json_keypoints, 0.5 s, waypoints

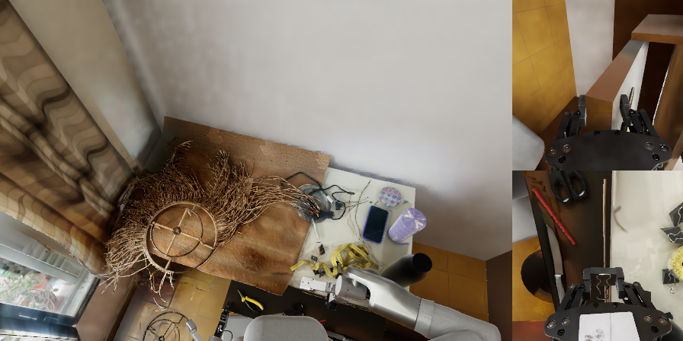R 229 -209 39, 3 8 -100, 96 -27 1, 28. L 215 182 -146, 87 -26 -41, 40 -12 91, 39. Camera 53 44 1311, 49 1 -87, 0 -100 -1
{"right": {"points": [225.3, -218.1, 158.5, 206.1, -202.0, 38.7, 252.3, -215.1, 39.2]}, "left": {"points": [110.6, 212.5, -96.0, 227.0, 178.0, -118.8, 203.7, 185.1, -172.4]}}

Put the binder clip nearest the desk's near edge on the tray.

{"right": {"points": [170.9, -234.0, 115.7, 163.8, -220.7, -3.7, 182.9, -226.6, -3.8]}, "left": {"points": [110.9, 212.2, -95.9, 219.6, 180.2, -136.5, 211.7, 182.6, -154.7]}}
